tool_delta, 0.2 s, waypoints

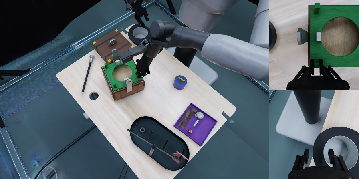R 64 782 838, 51 82 -27, -48 1 -88, 45. L 20 738 445, -33 93 -19, -40 5 92, 11. Camera 879, 0 90 45, 100 0 0

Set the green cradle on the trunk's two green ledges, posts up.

R500500500500500500501 L498501505500500500489
